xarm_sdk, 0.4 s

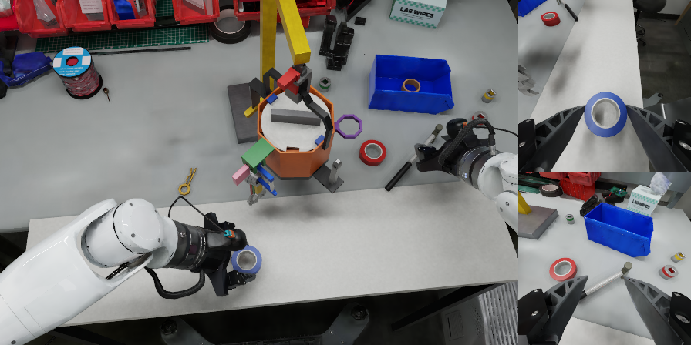R 533 -344 86, 70 10 -71, 21 -97 7, 51. L 324 55 45, 7 -59 -81, -99 -12 0, 58. Camera 94 51 899, 44 -4 -90, -8 -100 0
right.set_servo_cartesian([532.7, -343.8, 85.5, 174.4, -44.7, 16.4])
right.set_gripper_position(572)
left.set_servo_cartesian([324.3, 55.2, 45.4, -179.8, -36.2, -83.3])
left.set_gripper_position(642)

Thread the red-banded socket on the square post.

right.set_servo_cartesian([556.9, -385.3, 90.3, 174.8, -47.8, 8.2])
right.set_gripper_position(580)
left.set_servo_cartesian([319.8, 5.1, 42.3, -180.4, -35.9, -84.4])
left.set_gripper_position(189)
